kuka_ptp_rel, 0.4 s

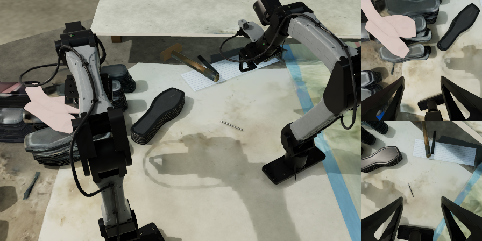R joints -4 65 69 -67 -5 -11, 258 -283 230, 44 6 -90, 14 -99 0, 76. L joints -12 87 96 -82 1 12, 302 213 259, 28 -8 -96, -40 -92 -4, 72. Camera -493 401 994, 61 -35 -71, -50 -87 0

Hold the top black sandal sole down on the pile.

R: PTP_REL {A1 3.90, A2 -2.59, A3 -8.82, A4 5.62, A5 0.22, A6 0.41}
R: GRIP(65.0)
L: PTP_REL {A1 -6.04, A2 5.92, A3 1.12, A4 1.60, A5 -0.67, A6 1.00}
L: GRIP(58.8)
